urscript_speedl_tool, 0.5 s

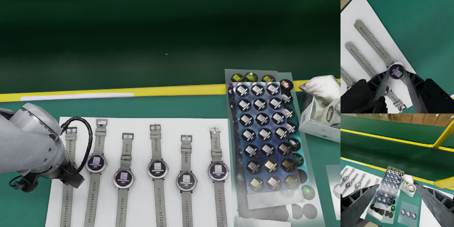R 305 509 261, -18 81 55, 95 0 31, 82. L -232 814 187, 0 100 1, -81 0 58, 32. Camera 847, 0 93 37, 100 0 0

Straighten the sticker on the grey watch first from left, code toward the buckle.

speedl(in_tool([0.000, 0.000, 0.000, 0.00, 0.00, 0.00]), a=5) # right
rq_move(2) # right
speedl(in_tool([0.000, -0.002, 0.010, 0.01, -0.01, 0.40]), a=5) # left
rq_move(162) # left
